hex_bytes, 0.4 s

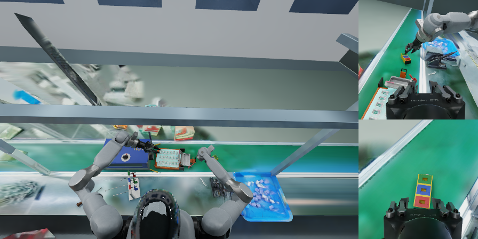R 325 1256 641, 38 87 33, 61 3 -79, 53. L -125 1048 584, 88 48 -6, 5 -21 -98, 31. Camera 1348, 2 75 66, 100 -3 0

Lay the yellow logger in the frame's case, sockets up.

82C8688637108058FA77C800800800800800800AF1
